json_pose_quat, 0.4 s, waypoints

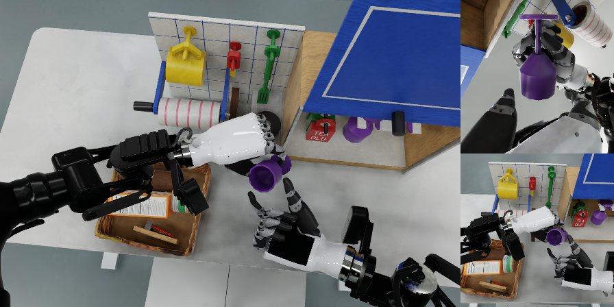R 317 -53 188, 77 54 35, -25 75 -61, 62, tips -3 128 206, 1 191 208, -20 118 166, -41 124 160, -62 131 156. L 368 -69 148, -17 -81 -57, 47 -57 67, 6, tips 14 126 199, 15 154 214, 27 115 170, 49 119 164, 70 124 158. Camera 176 0 757, 32 3 -95, 13 -99 1
{"right": {"position": [0.317, -0.053, 0.188], "rotation": [0.821, -0.349, 0.449, -0.040], "gripper": 0.062, "thumb": [-0.003, 0.128, 0.206], "index": [0.001, 0.191, 0.208], "middle": [-0.020, 0.118, 0.166], "ring": [-0.041, 0.124, 0.160], "little": [-0.062, 0.131, 0.156]}, "left": {"position": [0.368, -0.069, 0.148], "rotation": [0.426, 0.866, 0.180, -0.188], "gripper": 0.006, "thumb": [0.014, 0.126, 0.199], "index": [0.015, 0.154, 0.214], "middle": [0.027, 0.115, 0.170], "ring": [0.049, 0.119, 0.164], "little": [0.070, 0.124, 0.158]}}

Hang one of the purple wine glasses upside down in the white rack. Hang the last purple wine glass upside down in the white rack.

{"right": {"position": [0.332, -0.042, 0.193], "rotation": [0.818, -0.348, 0.456, -0.038], "gripper": 0.066, "index": [0.000, 0.190, 0.208], "middle": [-0.019, 0.118, 0.166]}, "left": {"rotation": [0.426, 0.866, 0.181, -0.188], "gripper": 0.000}}
